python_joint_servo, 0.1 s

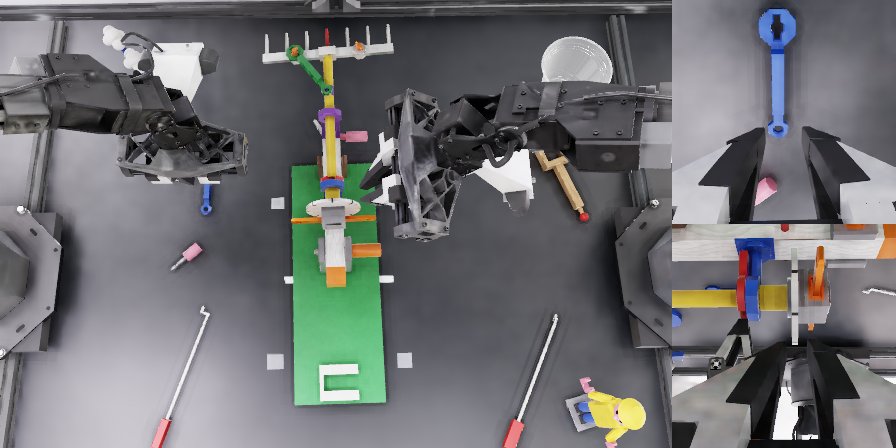R joints -14 -3 28 15 31 154, 71 -36 171, -1 58 -82, -100 -3 -1, 12. L joints 25 3 36 0 51 -64, 126 180 63, 0 -1 -100, -2 -100 1, 21. Camera -156 -7 800, 29 1 -96, -1 -100 -1
right.servo_j([-0.247, -0.051, 0.492, 0.260, 0.548, 2.690])
right.gripper.move(0.012)
left.servo_j([0.429, 0.056, 0.621, -0.008, 0.884, -1.111])
left.gripper.move(0.021)

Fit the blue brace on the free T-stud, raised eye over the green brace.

right.gripper.move(0.013)
left.servo_j([0.434, 0.056, 0.629, -0.008, 0.881, -1.107])
left.gripper.move(0.022)
